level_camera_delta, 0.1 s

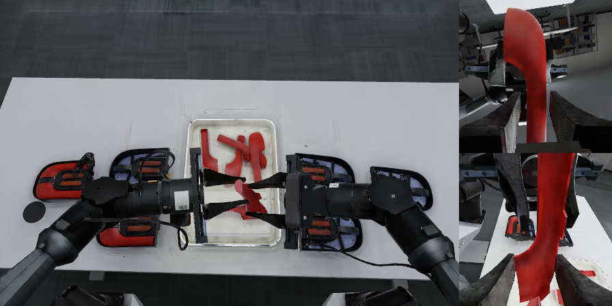R 37 579 183, -91 39 15, 6 -24 97, 43. L 8 532 182, 99 12 12, -9 -19 98, 31. Camera 856, -1 90 43, 100 2 0

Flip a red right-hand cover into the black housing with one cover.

R500500500500500500487 L499501503500499501501
